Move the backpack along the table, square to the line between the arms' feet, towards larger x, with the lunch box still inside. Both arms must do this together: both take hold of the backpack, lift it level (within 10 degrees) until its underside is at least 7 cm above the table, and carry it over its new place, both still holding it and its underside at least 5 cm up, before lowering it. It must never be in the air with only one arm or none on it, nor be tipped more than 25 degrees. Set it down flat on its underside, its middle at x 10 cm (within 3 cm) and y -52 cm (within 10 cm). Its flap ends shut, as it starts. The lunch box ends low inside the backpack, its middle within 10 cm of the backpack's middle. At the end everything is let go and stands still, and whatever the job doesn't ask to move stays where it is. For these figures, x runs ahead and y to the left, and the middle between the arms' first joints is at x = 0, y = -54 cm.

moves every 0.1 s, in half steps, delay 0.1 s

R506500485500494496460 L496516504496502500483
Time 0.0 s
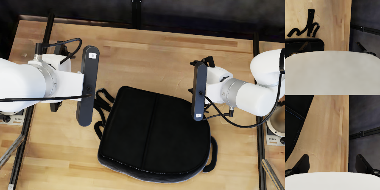C570 R550729350449566555500564423089e675638312 L458678328509587548513451586089e350640318

R513500468499488492460 L495532511494502503483
R527500439498476486460 L488564523489504505488
R539500413500464478477 L483588530485506506500
R543500399499460476489 L476608539483506508500
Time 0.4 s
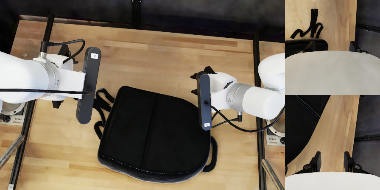C570 R556729338449573545523562425039e683642319 L457690332510591540518459589073e346641320

R546500388497456476500 L476618539479508508500
R546500384497454474500 L474622539479506510500
R546502386497454474500 L476624537479506510500
R544506387497454474500 L477624531479506510500
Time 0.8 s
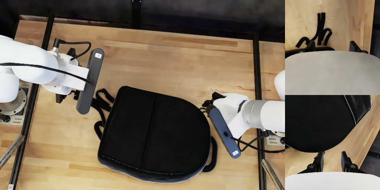C570 R567730314454584527559552438036e690647335 L454714339508597525526474593073e343642323

R546510386497456474500 L477626527479506510500
R545520393497456474500 L480624520479506510500
R543530399497456474500 L480622518479506510500
R536544422500464478500 L483606512483506510500
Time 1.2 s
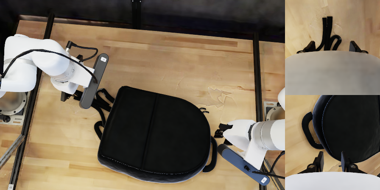C570 R577735291466593511585536462036e681645344 L452739343504600509534490594073e348639327

R526552441500470480500 L485592506485504508500
R517546470500480484500 L492564501489504505500
R505534491501488490500 L490542501493502507500
R502518498500494496500 L498518500
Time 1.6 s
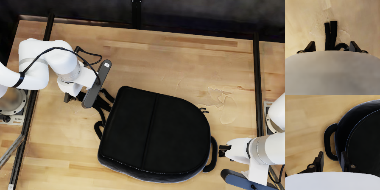C570 R580744282474596506594526477036e671640343 L450753344500600500537500593073e358635331

R502506500 L498506500
hold
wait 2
R502510500 L500506498
R504518500 L500512498
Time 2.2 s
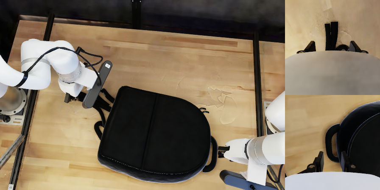C570 R580745282474596505594526477036e669639342 L450754344500600500537500593073e361634332

R506536503 L500524498
R504546502 L500532500
R505556506 L496540498
R499560506 L496544498
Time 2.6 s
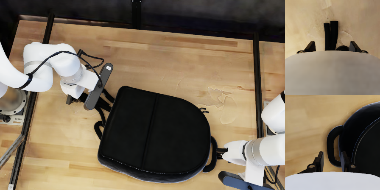C570 R580753282474596505594527477036e665636337 L451760344501600500537500593073e366633333

R497558508 L494544499
R495554509 L494540501
R495546507 L496534500
R495540507 L496530498
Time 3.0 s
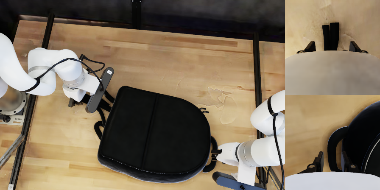C570 R579764283474596505594526477036e656633328 L450768344500600500537500593073e374632335

R494530505 L496524498
R496524504 L496520500
R496518502 L498514500
R496516502 L498512500
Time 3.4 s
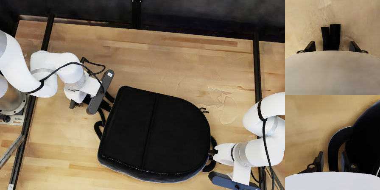C570 R578769283475597506594526477036e649632322 L450772344500600500537500593073e379632336

R496512502 L500508500
R498508502 L498506498
R498502500500500500483
R498500500500500500483
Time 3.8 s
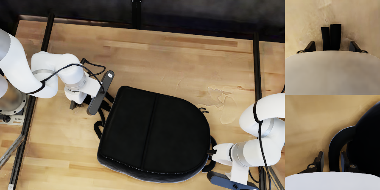C570 R577771284475597506594526477031e646632321 L450774344500600500537500593073e381632337

R498500500500500500489
hold
hold
hold
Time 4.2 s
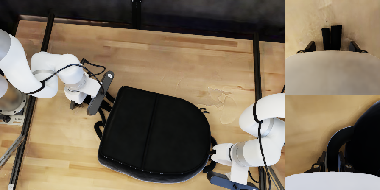C570 R577771283475597506594526477024e646632320 L450774344500600500537500593073e381632337

R500502500500500500506
R500504500
L500500500500498498487
R500504500 L500500500500498498487
L500500500500500500460
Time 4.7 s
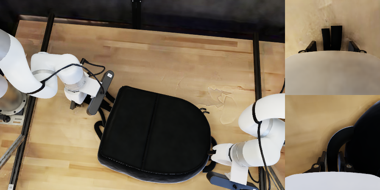C570 R577771283474597506594526477024e645632320 L450774344500600500536500593062e381632337

L502500500500500500460
L502500500500500500460
L500500500500500500460
L500500500500500500460
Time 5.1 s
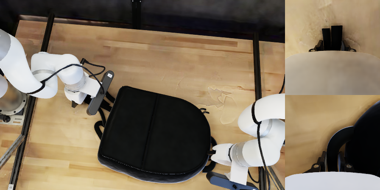C570 R577772283475597506594526477024e645632320 L450774344500600500536500593040e381632337

L500500500500500500460
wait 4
R500494500502500500490 L500494500
R500486500 L500486500
R500470498 L502470502
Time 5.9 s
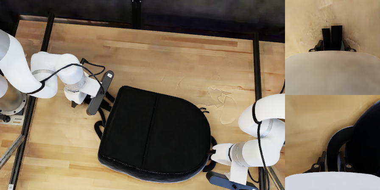C570 R577771284475597507594526477024e648632322 L450772344500600500536500593040e378632336

R498458498 L502460502
R497448494 L502450502
R497440494 L502442502
R498438504 L505440511
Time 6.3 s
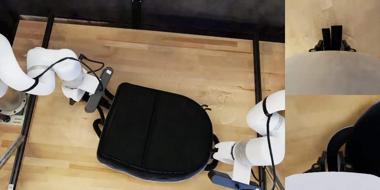C570 R577761284476597507594525477024e658634329 L449762344499600500536500593040e368632333

R497436512 L504440522
R498442534 L507446546
R500450552 L509454563
R502464572 L509468580
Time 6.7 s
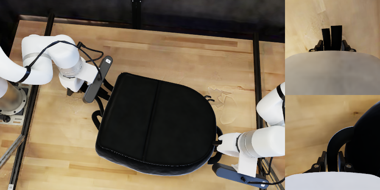C570 R578750293476597507594525479024e672639340 L450751352499600500537500593040e361634332

R503476584 L508478592
R504488590 L508488596
R504494592 L509496598
R504496592 L509498598
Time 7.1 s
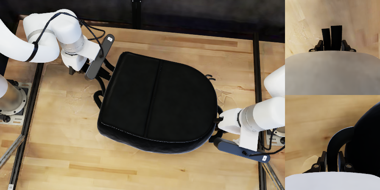C570 R579747312475597507594526480024e687649345 L451749372500600500538500593040e366633334

R504496590 L508496596
R505504578 L507504584
R503510566 L508510574
R501526546 L506526552
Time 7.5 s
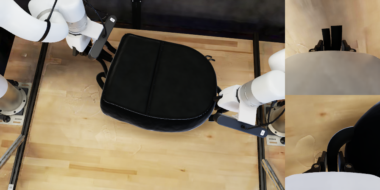C570 R580748329475597507594526479024e695653342 L453750389500600500537500593040e376632339

R499538530 L504538536
R502548514 L502548516
R500552504 L500552504
R502550502 L500550500
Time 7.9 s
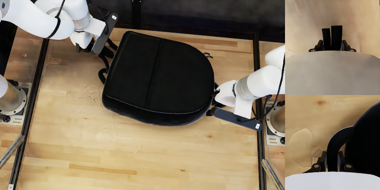C570 R580758333474596506594527478024e689647337 L453760393500600500537500593040e384632344

R502548502 L500546500
R502540502 L500538500
R502534504e437470495 L500530500
R502526504e445478498 L500524500
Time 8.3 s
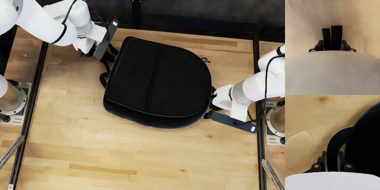C570 R580767333474596507594527478024e675639334 L453769393500600500537500593040e391633348

R502520502 L500520500
R500516502 L500516500
R498514502 L498512500
R498510502500500498506 L498508502
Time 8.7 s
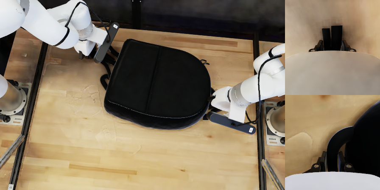C570 R580770333475597506594526478024e666635333 L453772393500600500536500593040e393634349

R498506504 L498506502
hold
hold
hold
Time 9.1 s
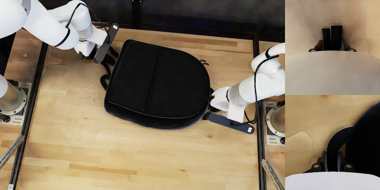C570 R580771333476597506594525478024e663634332 L453773393500600500536500593040e394634350

hold
R498498498500500502514 L500500502500500500518
R498498498500500502508 L500500500500500500518
R500500500 L500500500500500500516
